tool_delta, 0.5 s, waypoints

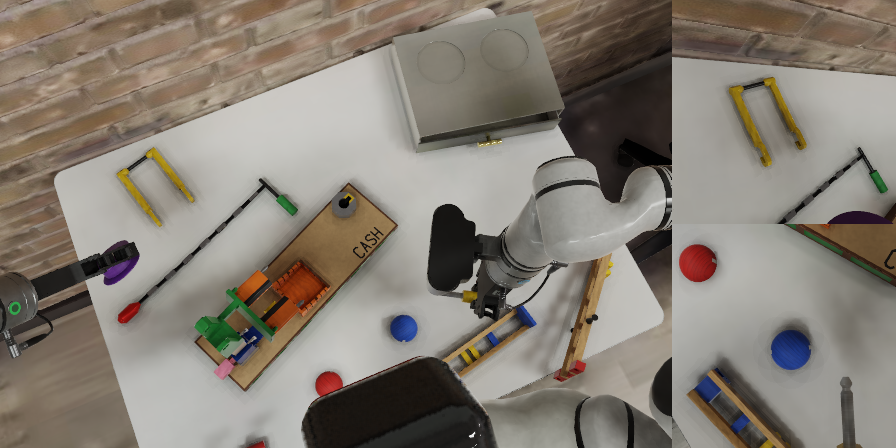R 197 876 145, -4 99 -10, 15 11 98, 15. L -287 793 180, 39 79 48, 84 -51 16, 58. Camera 990, 0 96 27, 100 0 0

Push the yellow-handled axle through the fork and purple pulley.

R607416450521512529485 L453610422509447450459
